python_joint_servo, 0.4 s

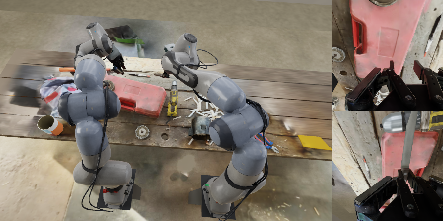R joints 25 20 3 -92 19 125 -64, 609 77 305, 7 35 -93, -99 13 -2, 15. L joints 3 25 8 -88 -21 106 108, 659 354 257, -2 -29 -96, 100 -1 -2, 45. Camera -96 30 1200, 46 2 -89, 8 -100 2
right.servo_j([0.431, 0.352, 0.055, -1.612, 0.325, 2.178, -1.114])
right.gripper.move(0.015)
left.servo_j([0.058, 0.429, 0.147, -1.537, -0.369, 1.859, 1.892])
left.gripper.move(0.045)

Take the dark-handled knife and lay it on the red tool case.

right.servo_j([0.508, 0.582, 0.054, -1.278, 0.272, 2.094, -0.965])
right.gripper.move(0.000)
left.servo_j([0.074, 0.433, 0.088, -1.436, -0.447, 1.714, 1.939])
